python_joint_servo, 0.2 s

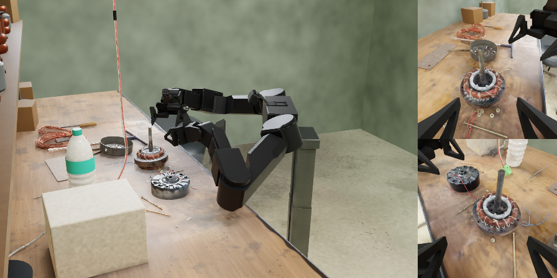R joints -76 40 61 -92 -92 33 51, 573 -53 149, 12 87 -47, 99 -13 0, 99. L joints 70 -59 -60 137 81 33 -37, 512 130 162, 72 -62 -32, -65 -76 0, 70. Torso joints 40. Base. Camera 304 1793 756, 4 -94 -34, -100 -5 0
right.servo_j([-1.319, 0.705, 1.072, -1.611, -1.613, 0.572, 0.896])
right.gripper.move(0.099)
left.servo_j([1.218, -1.038, -1.046, 2.390, 1.422, 0.570, -0.653])
left.gripper.move(0.070)
torso.move(0.040)
base.move(0.000, 0.000, 0.000)

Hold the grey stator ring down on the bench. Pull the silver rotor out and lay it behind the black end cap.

base.move(0.009, 0.004, -0.007)
